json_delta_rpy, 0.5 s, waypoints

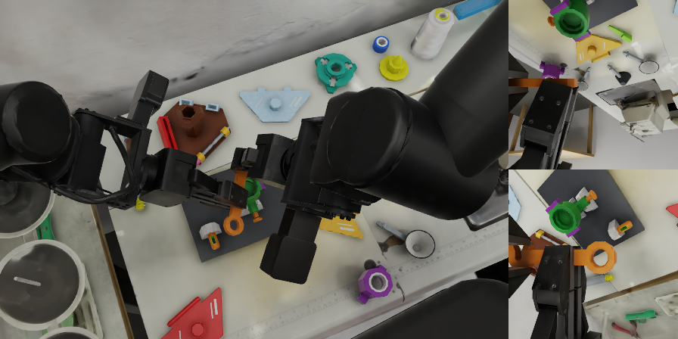R 358 -34 212, 49 31 -81, 42 73 54, 23. L 323 2 201, -42 -73 -54, -28 -46 84, 8. Camera 148 47 799, 32 -14 -94, -39 -92 0

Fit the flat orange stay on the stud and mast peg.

{"right": {"position": {"x": 0.6, "y": 0.2, "z": -0.2}, "rotation": {"roll": 0.0, "pitch": 0.2, "yaw": 0.0}, "grip": 0.34}, "left": {"position": {"x": 1.0, "y": -0.2, "z": 1.0}, "grip": 0.00}}
